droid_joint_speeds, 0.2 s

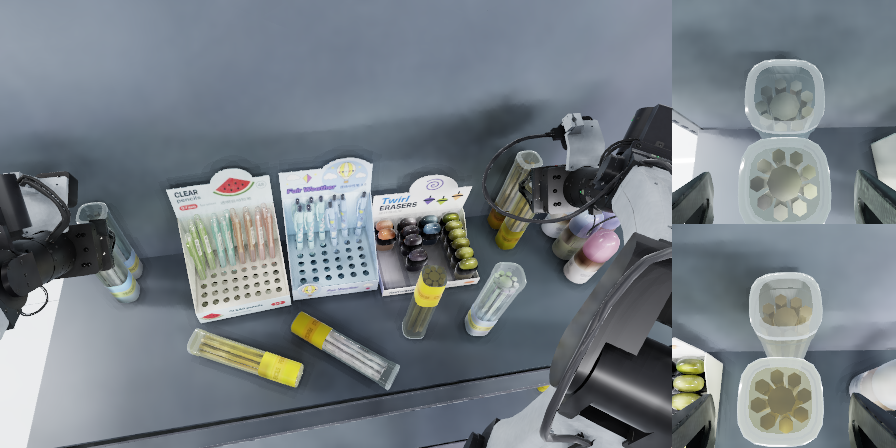R joints -39 96 73 -31 -27 -29, 381 -443 171, 70 2 -71, 0 -100 -3, 67. L joints 7 78 57 -24 4 6, 385 264 180, 71 1 -71, -1 -100 -2, 71. Camera -25 -35 708, 58 -10 -81, -17 -99 0

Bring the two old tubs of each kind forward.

[0.04, 0.10, -0.03, 0.09, 0.00, 0.03, 0.33, -0.02, 0.13, -0.02, 0.04, -0.01, 0.01, 0.28]
